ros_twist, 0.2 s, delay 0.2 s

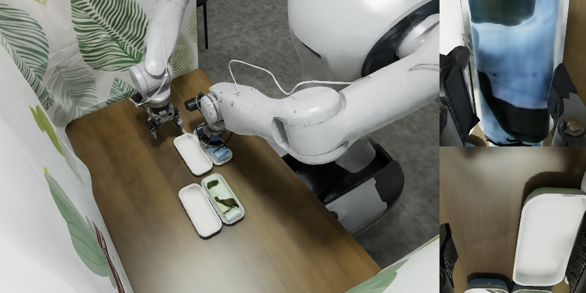R 438 -220 81, 0 1 -100, -99 -11 0, 81. L 313 -132 58, 1 -30 -96, -100 -2 0, 50. Camera 587 410 873, -28 -50 -82, -87 50 -1

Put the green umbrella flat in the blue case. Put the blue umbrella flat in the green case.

right_twist: {linear: {x: 0.001, y: 0.002, z: 0.001}, angular: {x: 0.00, y: 0.00, z: 0.00}}
right_gripper: {position: 0.082}
left_twist: {linear: {x: 0.005, y: -0.002, z: -0.024}, angular: {x: 0.00, y: 0.00, z: 0.00}}
left_gripper: {position: 0.036}
